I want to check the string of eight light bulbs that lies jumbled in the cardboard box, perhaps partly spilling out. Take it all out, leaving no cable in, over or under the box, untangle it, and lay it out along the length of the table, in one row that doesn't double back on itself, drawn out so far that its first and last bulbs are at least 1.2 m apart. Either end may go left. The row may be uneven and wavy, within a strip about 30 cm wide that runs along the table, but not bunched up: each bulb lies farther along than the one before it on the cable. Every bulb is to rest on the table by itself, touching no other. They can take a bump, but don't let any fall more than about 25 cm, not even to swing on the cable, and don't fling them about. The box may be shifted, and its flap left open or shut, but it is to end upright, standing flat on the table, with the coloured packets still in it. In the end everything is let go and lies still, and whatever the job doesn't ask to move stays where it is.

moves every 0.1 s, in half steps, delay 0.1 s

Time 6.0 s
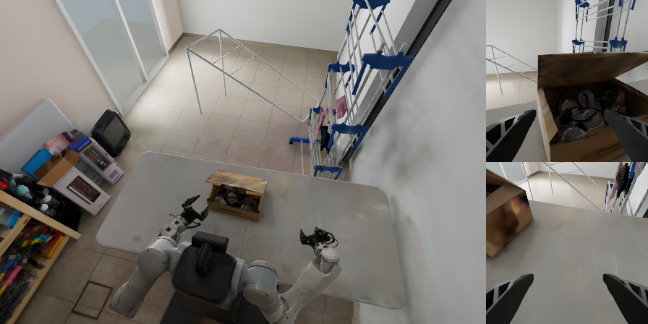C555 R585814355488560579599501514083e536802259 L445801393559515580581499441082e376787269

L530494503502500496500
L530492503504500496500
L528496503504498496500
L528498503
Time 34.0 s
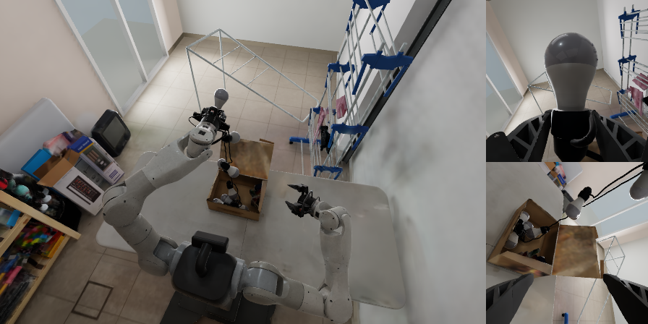C555 R550750377442549565507423564083e581756266 L470672435518526595593526475040e400673327

hold
hold
hold
hold
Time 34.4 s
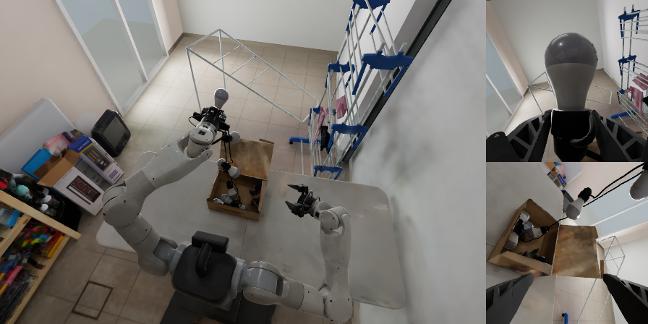C555 R550750377442549565507423564083e581756266 L470672435518526595593526475040e400673327

hold
hold
hold
hold
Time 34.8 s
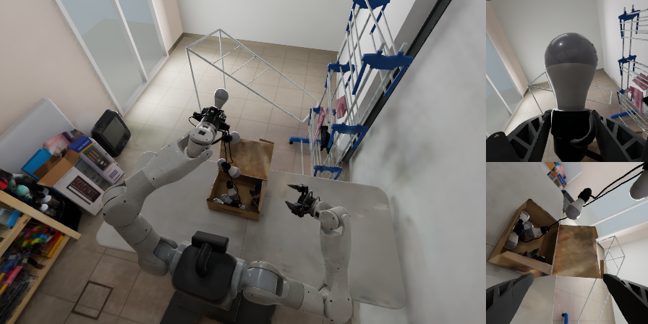C555 R550750377442549565507423564083e581756266 L470672435518526595593526475040e400673327

hold
hold
hold
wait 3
L500482500505502494490
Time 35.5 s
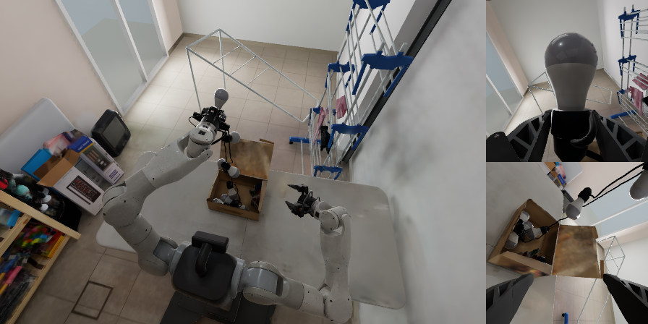C555 R550750377442549565507423564083e581756266 L470672435518526595593526475040e399673327

L500464500509504491490
L500430500516506483490
L502404498522506478490
L500386500525508472490
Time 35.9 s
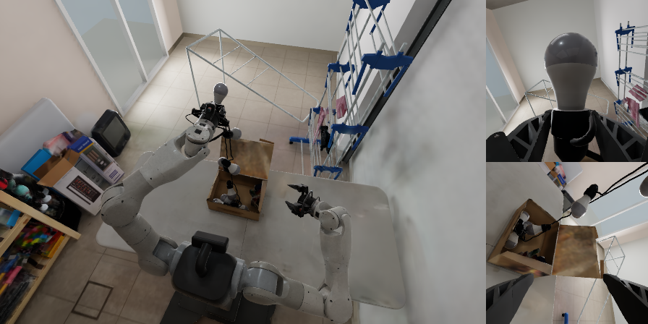C555 R550750377442549565507423564083e581756266 L471660435523514596595519474040e398673327

L500382500525510470490
L496382502527508471490
L500384502527508473490
L500384500525508472490
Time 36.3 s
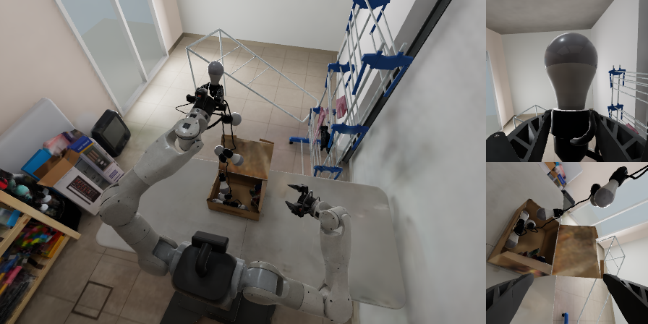C555 R550750377442549565507423564083e581756266 L471636436530490595595505470040e398673328

L500382500525508470490
L500380500527510471490
L500382500527510473490
L498390500525508474490
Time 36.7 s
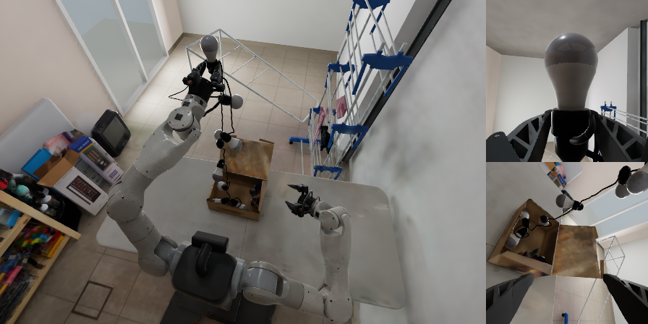C555 R550750377442549565507423564083e581756266 L472611436532466589593493464040e404674332

L498396500523508474490
L496422500516506479490
L492444499512504485490
L494470499507502493490
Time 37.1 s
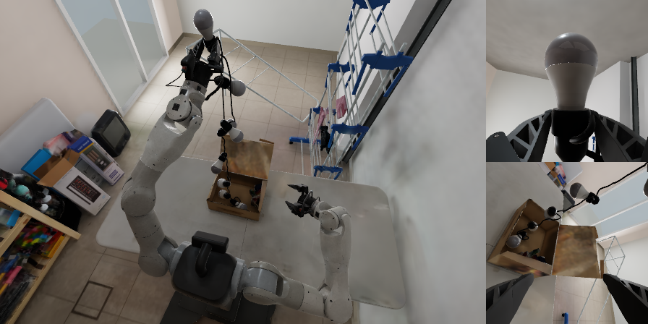C555 R550750377442549565507423564083e581756266 L472595436530451582590485458040e411675336

L498490498
L500496498
hold
hold
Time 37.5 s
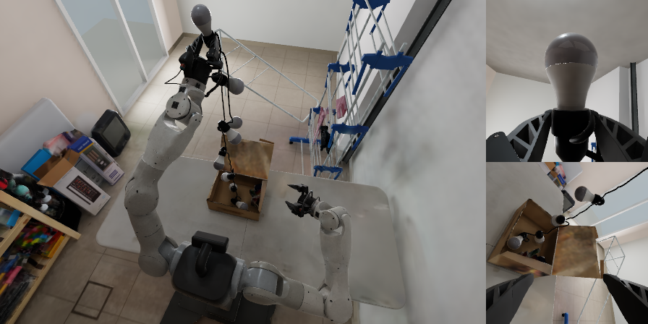C555 R550750377442549565507423564083e581756266 L471594436530450582589485458040e413675337

hold
hold
hold
hold
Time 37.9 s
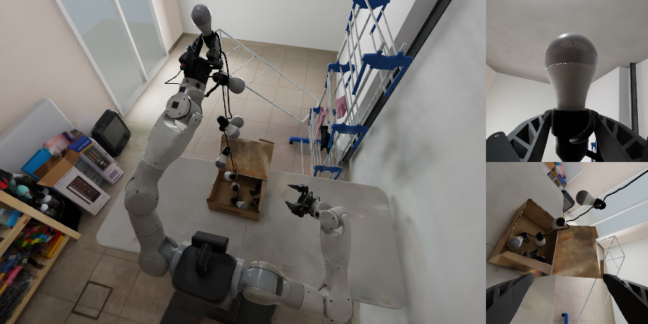C555 R550750377442549565507423564083e581756266 L471594436530450581589485458040e413675337

hold
hold
hold
hold
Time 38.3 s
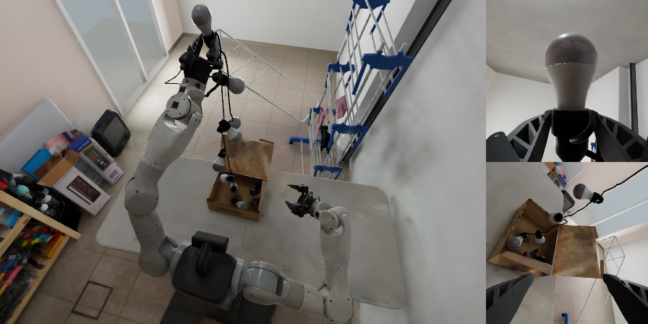C555 R550750377442549565507423564083e581756266 L471594436530450581589485458040e413675337

hold
hold
hold
hold
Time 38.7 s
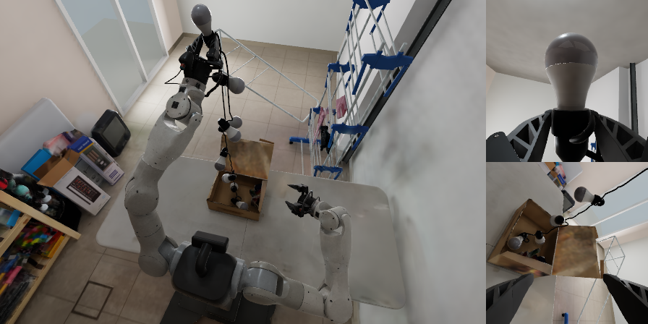C555 R550750377442549565507423564083e581756266 L471594436530450581589485458040e413675337

hold
hold
hold
hold
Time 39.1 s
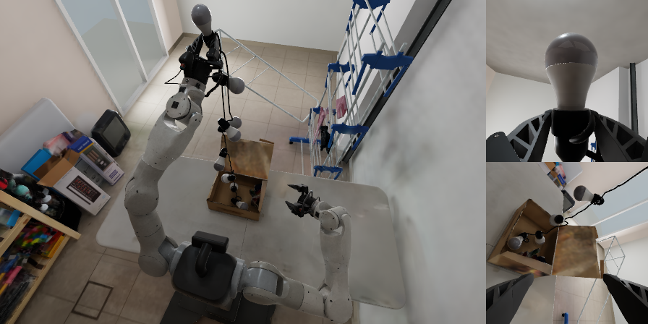C555 R550750377442549565507423564083e581756266 L471594436530450581589485458040e413675337

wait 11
L488490499502500496490
L474480499507498493490
L456468500509496489490
L447462503511496487490
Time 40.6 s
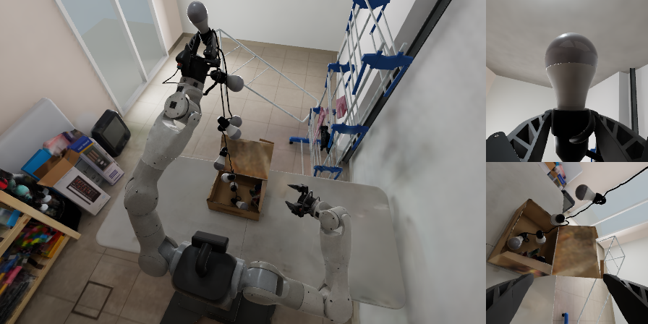C555 R550750377442549565507423564083e581756266 L467589435527445579589482458040e413675337

L443460504511496487490
L443460506511496487490
L453466503509496489490
L466476503507496491490
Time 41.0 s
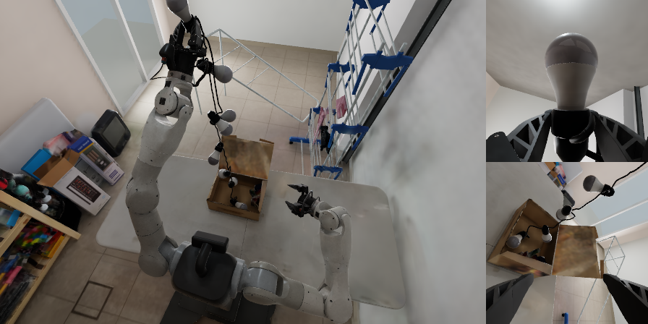C555 R550750377442549565507423564083e581756266 L456581435519437575588477458040e414676339

L486490503
L497500506
L506504505
L504504504
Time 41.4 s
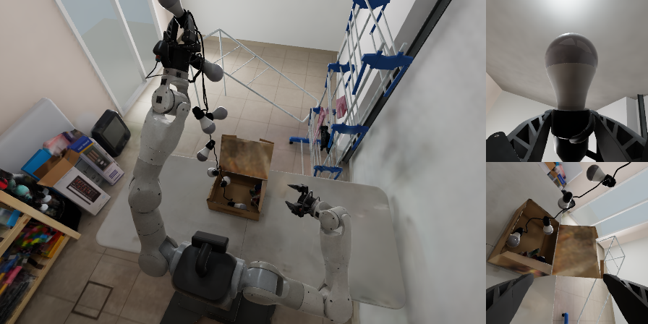C555 R550750377442549565507423564083e581756266 L453579435517434574588476458040e415677339

L504504504
L504504504
L504504502
hold
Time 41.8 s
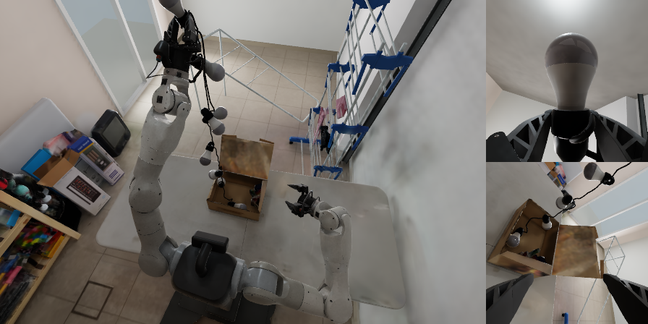C555 R550750377442549565507423564083e581756266 L454579435517435574588476458040e415677340

hold
hold
hold
hold
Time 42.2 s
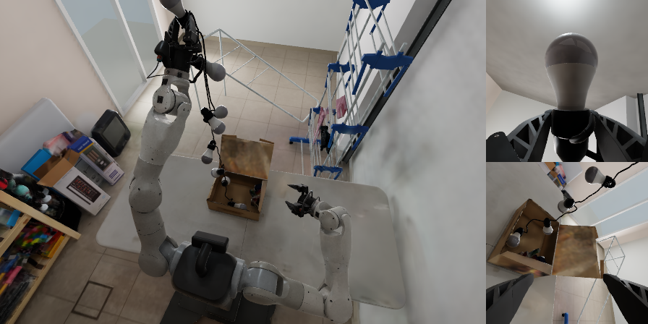C555 R550750377442549565507423564083e581756266 L454579436517435574588476458040e415677340

hold
hold
hold
hold
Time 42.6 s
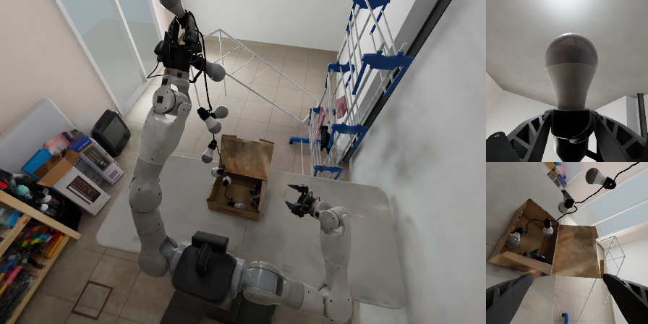C555 R550750377442549565507423564083e581756266 L454579436517435574588476458040e415677340

hold
hold
hold
hold
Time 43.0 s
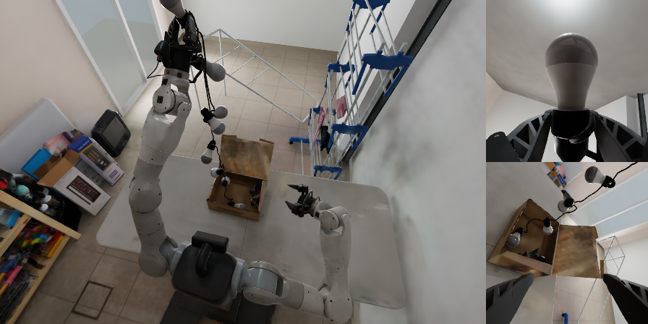C555 R550750377442549565507423564083e581756266 L454579436517435574588476459040e415677340

hold
hold
hold
hold
